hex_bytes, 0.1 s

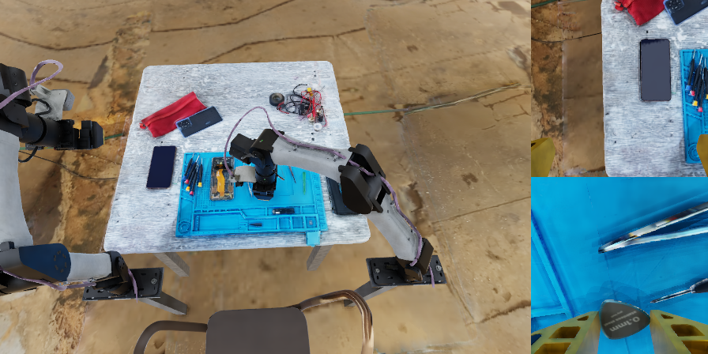R 1 838 430, -1 100 1, 11 -1 99, 32. L -445 566 425, 0 87 49, 100 -2 4, 94. Camera 876, 0 87 49, 100 0 0

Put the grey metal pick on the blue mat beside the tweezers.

8447E782380380272EB1C800800800800800800000
